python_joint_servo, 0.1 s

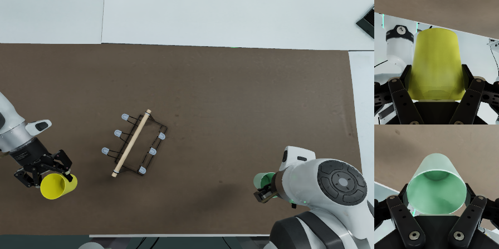R joints 14 -23 6 -134 1 102 -10, 356 -268 208, -16 -8 -98, 51 -86 -1, 77. L joints 0 10 6 -109 -15 64 -14, 356 400 195, -75 -37 -55, 44 -90 1, 71. Camera 457 13 865, 14 -2 -99, 0 -100 2
right.servo_j([0.243, -0.396, 0.110, -2.346, 0.016, 1.776, -0.176])
right.gripper.move(0.077)
left.servo_j([0.002, 0.173, 0.110, -1.897, -0.269, 1.119, -0.247])
left.gripper.move(0.071)

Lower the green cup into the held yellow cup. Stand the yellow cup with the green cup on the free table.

right.servo_j([0.269, -0.415, 0.130, -2.307, 0.015, 1.727, -0.201])
right.gripper.move(0.036)
left.servo_j([-0.013, 0.013, 0.107, -2.078, -0.353, 1.203, -0.374])
left.gripper.move(0.031)
